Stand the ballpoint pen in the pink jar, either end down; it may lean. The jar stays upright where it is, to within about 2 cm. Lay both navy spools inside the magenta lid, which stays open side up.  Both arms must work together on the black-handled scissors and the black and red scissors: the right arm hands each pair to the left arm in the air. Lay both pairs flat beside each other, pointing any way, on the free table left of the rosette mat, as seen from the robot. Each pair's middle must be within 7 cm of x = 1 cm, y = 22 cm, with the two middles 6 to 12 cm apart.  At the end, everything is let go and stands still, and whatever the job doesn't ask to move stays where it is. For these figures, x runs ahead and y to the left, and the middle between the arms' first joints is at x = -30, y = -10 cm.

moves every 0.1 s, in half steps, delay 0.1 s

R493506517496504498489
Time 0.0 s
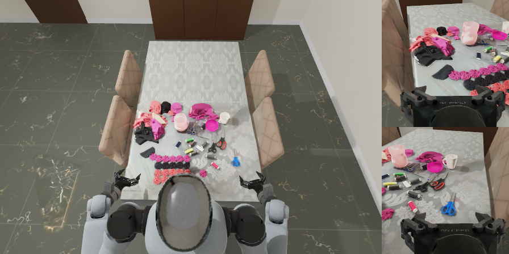C558 R580790347482559579597500522102e572748203 L416788352526558577595498469102e406739205

R488512535492508499489
R467518574488512499481e651488562
R459526603482518497487e773434626
R442548616472520496481e797438716
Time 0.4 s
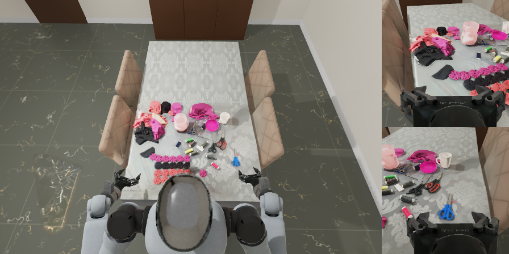C558 R579791356489562578599501514086e582750211 L416788352526558577595498469102e406739205

R439566628462526495487e755470799
R441582636453530491482e678514845
R454590643447534486487e607530868
R466586651447534482481e535542860
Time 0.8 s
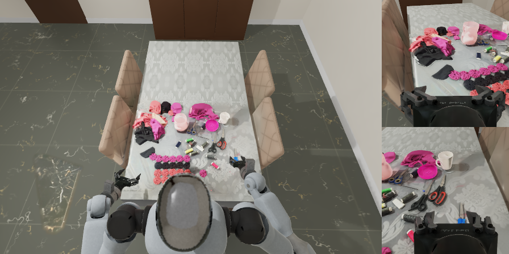C558 R565798380494572569600509499062e612752249 L416788352526558577595498469102e406739205

R469576662449534481487e471544841
R465560669453532487487e425538808
R454544672461530493493e396524770
R461520635478520496495e416498686
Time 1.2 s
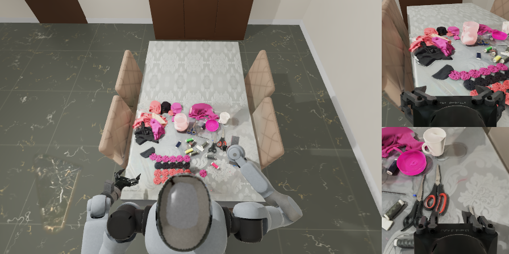C558 R558812406510589545597501477045e608759292 L416788352526558577595498469102e406739205

R477512578488512501500
R498510528494506500500
R499504510e499492514
Re504492506
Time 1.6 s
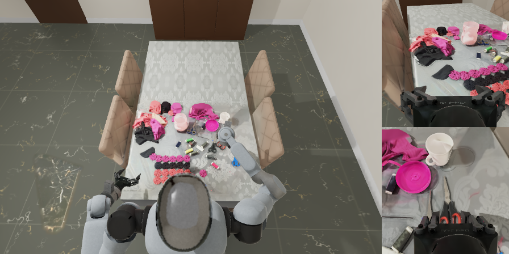C558 R555813416512591540596500472044e599759312 L416788352526558577595498469102e406739205

hold
hold
hold
R500510506
R503522512
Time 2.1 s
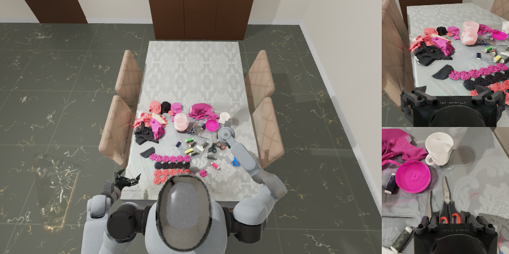C558 R556814416512591540596500472044e600758312 L416788352526558577595498469102e406739205

R505542518e509482517
R505554522e509476521
R515546519
R511534513
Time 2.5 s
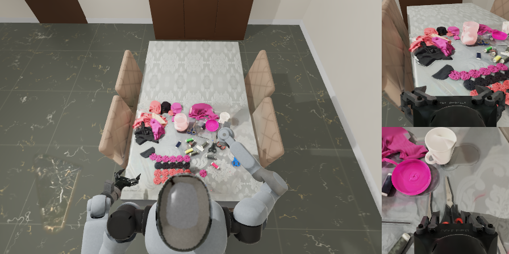C558 R556822420512591540596500472044e601755315 L416788352526558577595498469102e406739205

R503522510e509476519
R500514506e515468521
R508504505500500496460
R504502502500500498460
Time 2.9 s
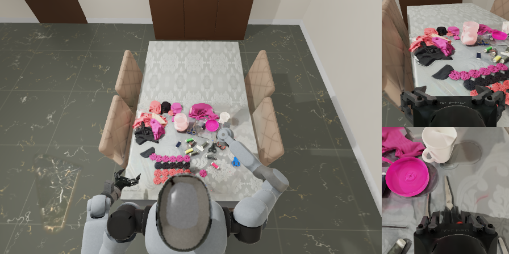C558 R557825422512591540596500472038e602752317 L416788352526558577595498469102e406739205

R500500500500500500468
R500500498500500500474
R500500498500500500474
R500500500500500500474
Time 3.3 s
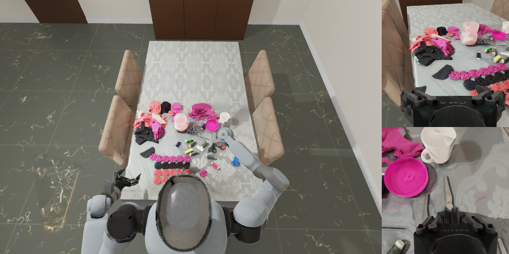C558 R557825422513591540596499472026e603751318 L416788352526558577595498469102e406739205

R500492496
R497484492
R495470488e523468508
R493460484e531458510
R499460490
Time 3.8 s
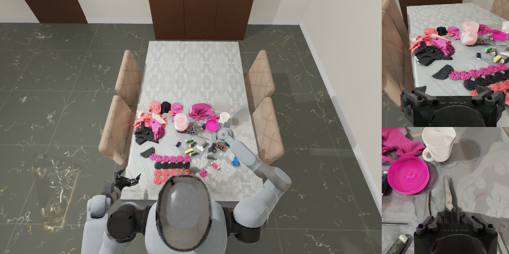C558 R556821419512591539596499471026e605748318 L416788352526558577595498469102e406739205

R498472494
R498486496e511480507
R500492500e509482507
R502496502
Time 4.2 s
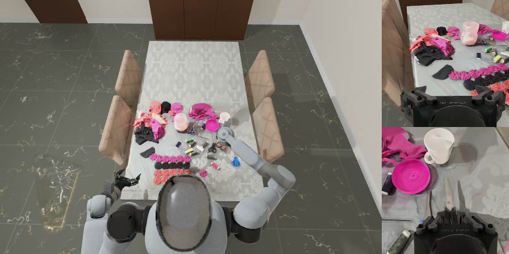C558 R556818418513591540596499471026e608745319 L416788352526558577595498469102e406739205

hold
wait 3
R485496493500490500490 L513502509498510500490
R473494486500480500490 L527502518496518502490
R444488470500458500490 L555506536492538505482
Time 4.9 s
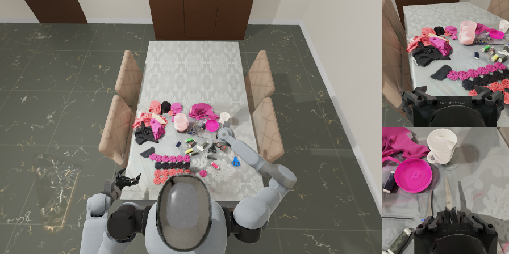C558 R553817416510591541598499478026e610742319 L418788354530560574593499464094e397738212

R423482455500440500490e534452500 L580508551488554507487e327478632
R408478444500430500490e537430510 L587508564489562511482e308456685
R410476444502426498490 L590516562487566513488
R408476442500426498490 L591516564487566515482
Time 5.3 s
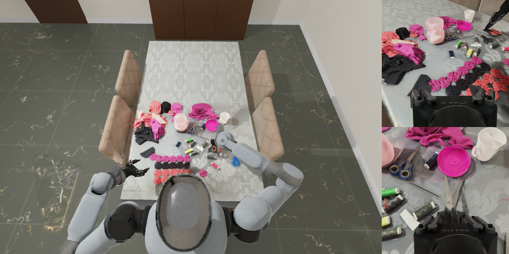C558 R534813406488591541596501526026e614729321 L438789365554567550568499427074e369733242

R414476442500426496490e500354562 L585516568489566517487e408368773
R418474447502426496490 L583516569493566519482e490496731
R416478446502428496490 L585520570492572523488e551582725
R416480448502432496490 L606514591496584526482e594602758
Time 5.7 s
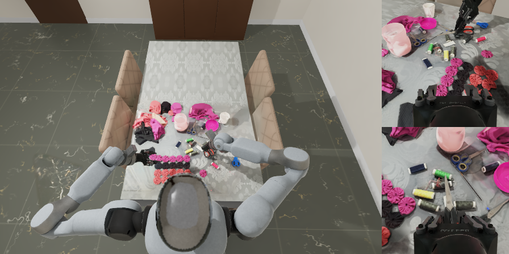C558 R515809394469591529569500572026e612707332 L453792374563573525538499407053e360729283

R416480448500432498490e451434549 L627508604498596530488e628574794
R441486464500452498490e457442541 L637506603500602532486e651528800
R467490484502472498490 L635506597504600534491e668484783
R488498495500486498490 L619508564506576530494e645462709
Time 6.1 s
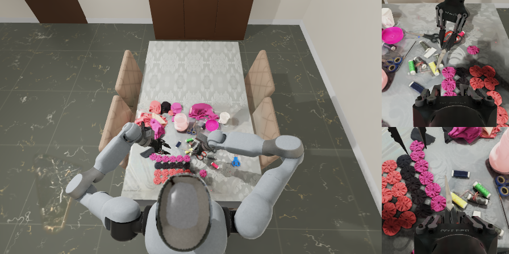C558 R502805385462591516538500592026e605696339 L477794388557582490480502402036e377739318

Re481464513 L594512526505544518500
R502500506e481458511 L550524495501518510500
R504500506 L541514487498506504500
R504500504 L516506495e501482510
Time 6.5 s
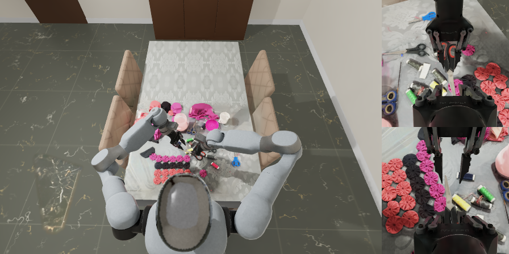C558 R502805385462591515536500593026e602691342 L491796390547586481461501408034e395736340

Re494486502 L506502498e494480506
Re492484503 L494502504
hold
hold
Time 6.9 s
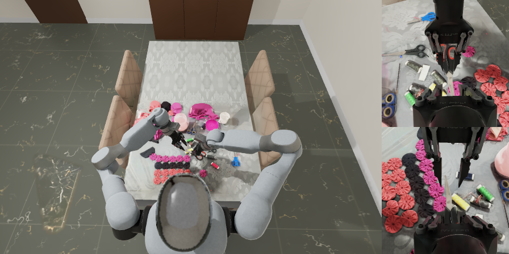C558 R502805385462591515537500593026e601690342 L492796389547586481461501408034e395734341

hold
hold
hold
L508514497
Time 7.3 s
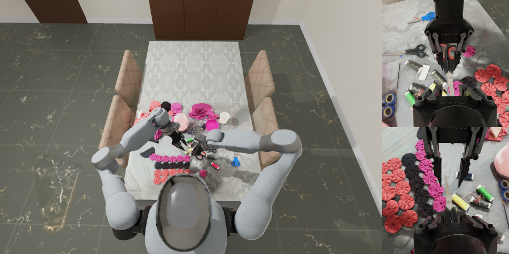C558 R502805385462591515537500593026e601689342 L492797389546587481461501408034e395734341

L514526493
L519542487
L523550486e504494506
L517538489e499482510
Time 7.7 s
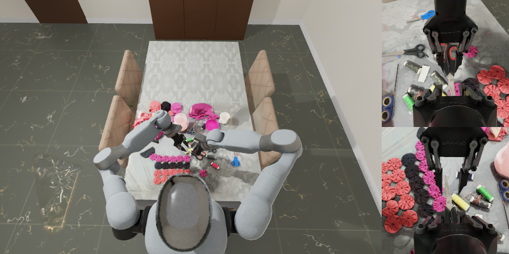C558 R502805385462591515537500593026e601689342 L497803388547586481461501408034e397735341

L504522496
L500508502502500500466
L500504500500500500466
L500502496500500500478
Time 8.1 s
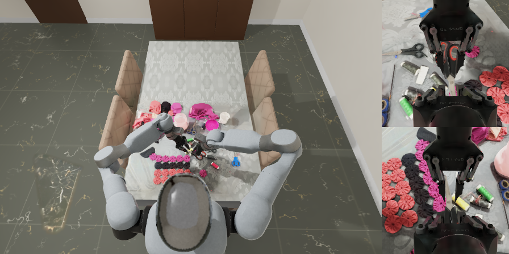C558 R502805385462591516537499593026e601689342 L498806388547587482461501408016e397734342

L500502498500500500485
L500500498500500500485
L500500498500502500485
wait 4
R498500500500500500518
R500500500500500500518
R500500500500500500515
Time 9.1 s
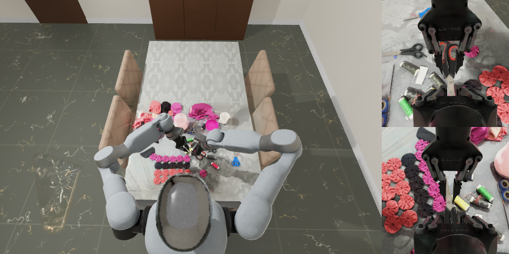C558 R502805385462591515537500593038e601689342 L498806387546587481461501408016e397734342

R502500500500500500505
R502500502
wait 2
R506490500 L498500500
R510478497 L498500498
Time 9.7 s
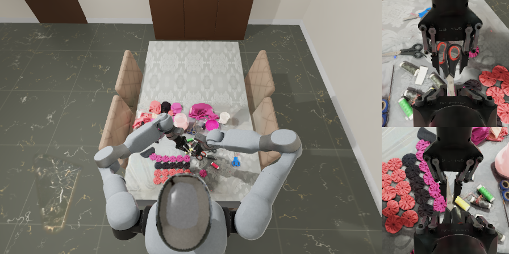C558 R502805385461591515537500593043e601688342 L497806387546587481461501408016e396734342

R522466497500508500500 L473502488500498500490
R530460496500516500500e513446479 L450502477500496500490e448478475
R534478504500528500500e511456481 L417502466500480500490e410476440
R539498513502538498500 L399500455502468500490
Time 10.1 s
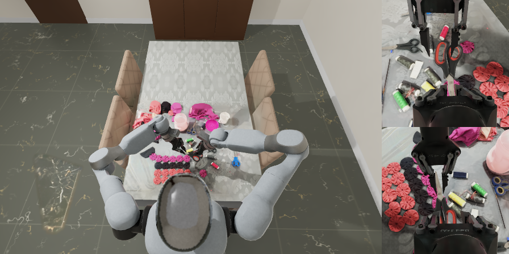C558 R506799385463591519545500589043e604684338 L490807385547586483465501406016e389732337

R539516511500546500500 L388502443500448500490
R533520510498548500500e506506498 L394498441502436498490
R533522510498548500500e496502504 L394496439502432498490
R535520514500548500500 L393496437500432500490
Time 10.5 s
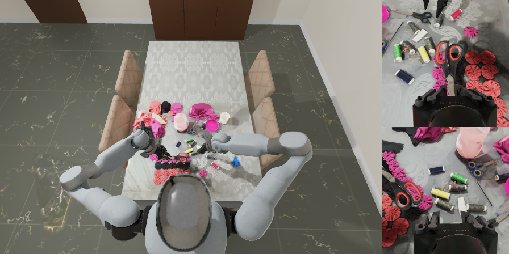C558 R514801389472591531573500568043e606684336 L466808376550586504507501400016e366725312

R535522514500548500500 L394496439502432502490
R535522512498548500500 L392498439502430502490
R533522514498548500500 L390502439500430500490
R531522514500548500500 L392508441500432500490
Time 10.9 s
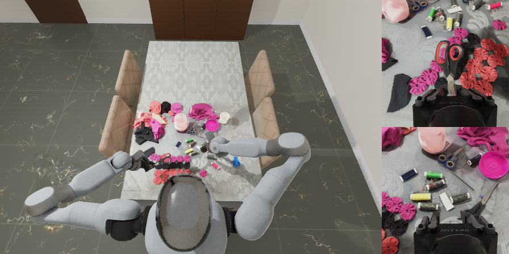C558 R523805394487591540594499533043e606688338 L439808364539586533563501422016e354703284

R531522516500548500500 L392524439498432502490
R531520516498548500500e497548508 L395536437498430502490
R533520518500550500500e496550506 L400542443498432500490
R533522518500550502500 L404544444498434500490e507466510
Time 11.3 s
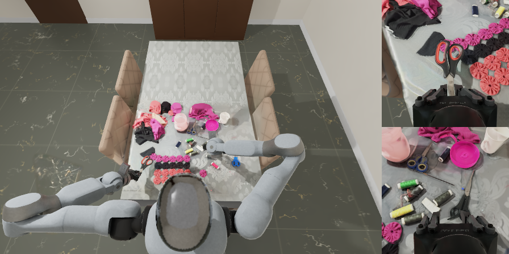C558 R530809398502591542600499497043e604695340 L416814354517586548593501464016e354684277

R531522516498546500500 L429532461498454502490e503482514
R529520518498546500500 L458520473498472500490
R519514513500532500500e494540504 L481506491500486500490
R513510507500520500500e500536498 L491504493
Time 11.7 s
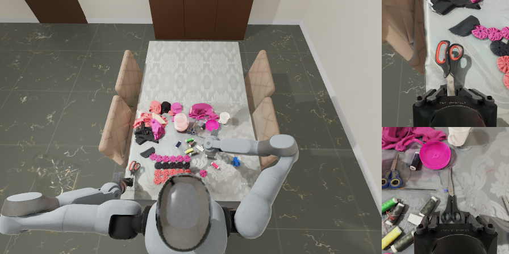C558 R536812401514591540595499469043e602701342 L406819349505586550599501488016e354681278

R506508502500510502500
R502504500
hold
hold
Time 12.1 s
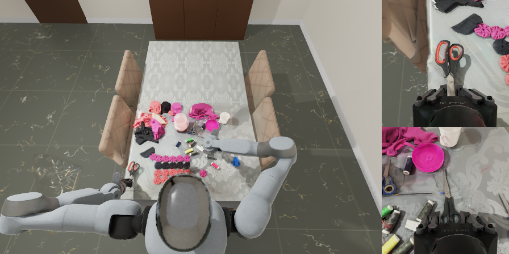C558 R537813402516591539593500463043e602705341 L405819348504587550599501489016e354682278

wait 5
R500512506 L500508502
R503524512 L500518502
R509542517 L496524502
R511554519 L494526500
R513548515e492538501 L494522498
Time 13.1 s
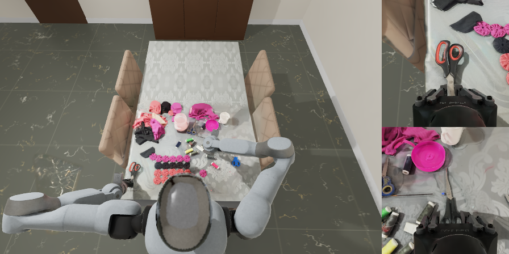C558 R538820405515591539593500463043e601708342 L406823349505586550599501488016e353685279

R511536513e496534498 L494516498
R507522508 L494510500
R502514506 L496506500
R500506504498500500460 L496502498500500500519
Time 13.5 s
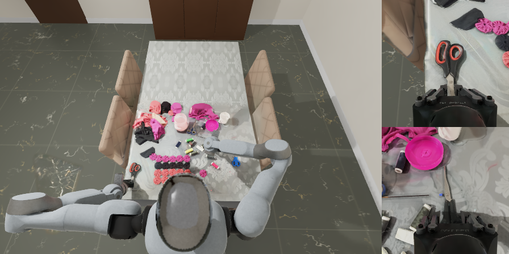C558 R539825407516591539593500463043e600713342 L406825349505587550599501488016e353687279

R500502502498500500460 L494502498500500500519
R500500502500500500468 L494502498500500500516
R500500500500500500476 L496502498500500500505
R500500500500500500476
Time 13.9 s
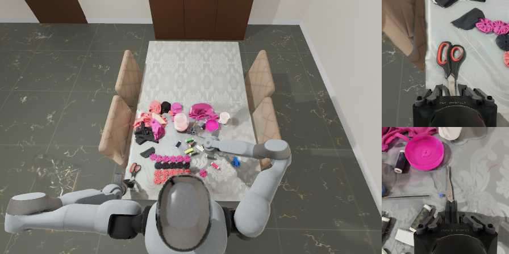C558 R539825407516591539593500463024e600713342 L405825349505586550599501488033e353687279

R500500500500500500476
hold
R500492500 L500492500
R500484500 L500484500
R500468500 L504468500
R500458502 L508456503
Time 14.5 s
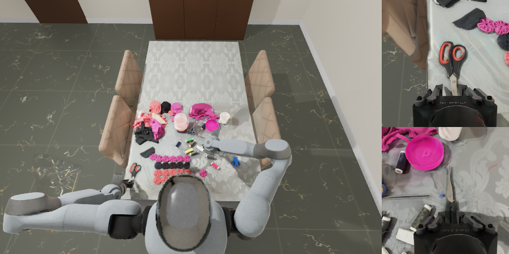C558 R539823407516591538593499463023e601712342 L404823348504587550599502489033e354684279

R498462504 L508460505
R500470502 L510470503
R500484500 L508484501
R500492502e504508496 L508492503
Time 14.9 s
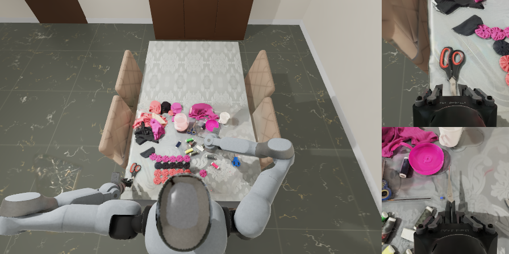C558 R539817407516591539593500463023e602709341 L404817348504587550599502489033e355679277

Re502510496 L506496504
L506496504
L504498502
hold
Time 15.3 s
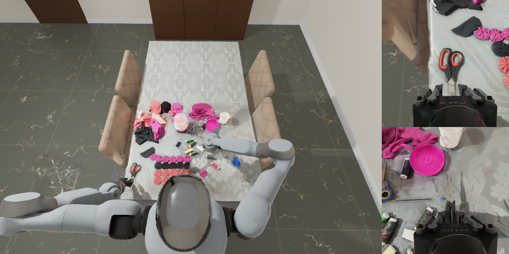C558 R539817407516591539593500463023e603710340 L405817348505586550599501488033e355678277

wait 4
R490498495500488500490 L517496511500512500500
R481494489500478500490 L532490522500522500500
R462488479500456500490 L557480548502544500500
R446482472500436500490 L581474565502562500500
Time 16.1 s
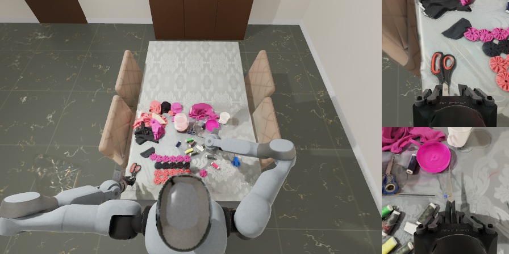C558 R536816406511591540597500476023e604709340 L411815351512587548597501475033e354681277

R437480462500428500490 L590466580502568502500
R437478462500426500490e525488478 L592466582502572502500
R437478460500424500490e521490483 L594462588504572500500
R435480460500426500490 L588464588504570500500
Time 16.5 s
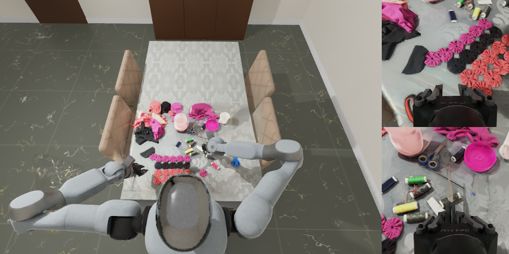C558 R521812397485591540593500536023e608703337 L435808366537587533565501424033e354700284

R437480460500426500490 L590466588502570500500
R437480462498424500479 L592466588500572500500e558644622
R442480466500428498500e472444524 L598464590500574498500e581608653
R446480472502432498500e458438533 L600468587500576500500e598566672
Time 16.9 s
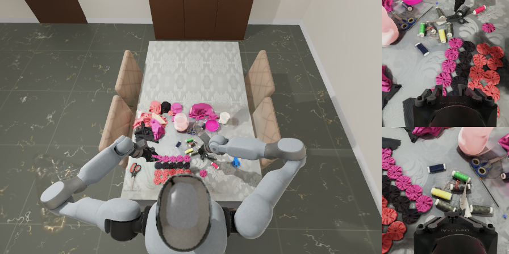C558 R508808388466591525560500580000e607697338 L456800380550586508515501401033e364725305

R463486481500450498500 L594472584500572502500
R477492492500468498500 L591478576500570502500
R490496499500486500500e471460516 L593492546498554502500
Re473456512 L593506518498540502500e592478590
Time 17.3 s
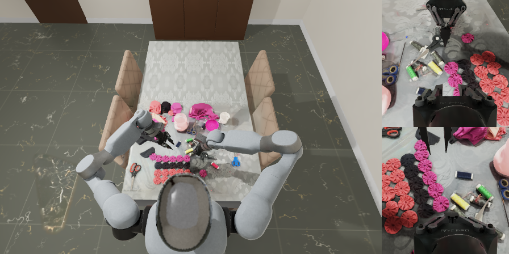C558 R501805384461591515537500593000e601689342 L478794393548586484465502407033e384731334

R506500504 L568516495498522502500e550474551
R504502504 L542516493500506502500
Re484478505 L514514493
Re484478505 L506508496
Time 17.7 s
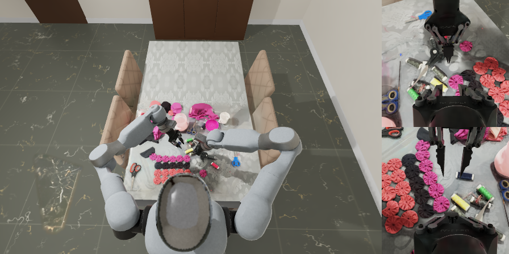C558 R502805385461591515537500593000e598685343 L488796392546586479455502411033e394729343

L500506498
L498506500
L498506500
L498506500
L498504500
